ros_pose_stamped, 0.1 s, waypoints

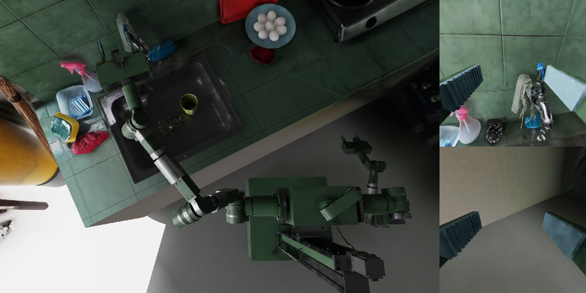R 506 -408 -576, 75 0 -66, 0 -100 0, 86. L 607 779 356, 94 35 0, 35 -94 0, 86. Base. Head 31 6. Camera 91 445 1131, 21 0 -98, -1 -100 0
right_pose: {position: {x: 0.5060, y: -0.4080, z: -0.5762}, orientation: {x: -0.912, y: 0.001, z: -0.411, w: 0.000}}
right_gripper: {position: 0.0858}
left_pose: {position: {x: 0.6073, y: 0.7794, z: 0.3562}, orientation: {x: -0.696, y: -0.124, z: -0.696, w: 0.125}}
left_gripper: {position: 0.0860}
base: {forward: 0.0000, left: 0.0000, turn_left: 0.000}
head: {pan: 0.548, tilt: 0.101}

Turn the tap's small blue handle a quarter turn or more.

right_pose: {position: {x: 0.5063, y: -0.4071, z: -0.5761}, orientation: {x: -0.911, y: 0.000, z: -0.412, w: 0.002}}
left_pose: {position: {x: 0.6099, y: 0.7887, z: 0.3568}, orientation: {x: -0.693, y: -0.129, z: -0.697, w: 0.129}}
